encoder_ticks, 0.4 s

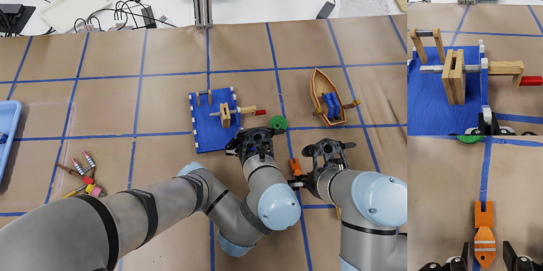R joints 84 -87 152 -177 -86 -12, 388 -260 30, 34 3 -94, 11 -99 1, 42. L joints -136 -135 -105 8 129 -38, 521 -104 46, 78 9 -61, 12 -99 0, 10. Camera 226 -16 698, 41 4 -91, -2 -100 -5
3008,1063,3777,39,1067,1916,42,505,517,852,2141,3514,1615,10

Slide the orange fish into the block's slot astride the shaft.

3010,1105,3776,-2,1066,1918,2,505,517,852,2141,3514,1615,0
